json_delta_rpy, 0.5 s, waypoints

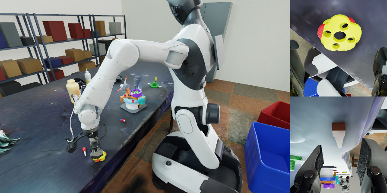R 196 -624 54, 3 47 -88, -100 7 0, 46. L 239 652 59, 0 0 -100, 83 -55 0, 91. Camera -279 985 684, 46 -75 -47, -85 -53 0

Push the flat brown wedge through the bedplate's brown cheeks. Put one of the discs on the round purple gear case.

{"right": {"position": {"x": 3.4, "y": 21.0, "z": -38.8}, "rotation": {"roll": 0.2, "pitch": -0.2, "yaw": -0.1}}, "left": {"position": {"x": 1.9, "y": -0.5, "z": -41.9}, "rotation": {"roll": 0.7, "pitch": -0.1, "yaw": -0.6}, "grip": 0.77}}
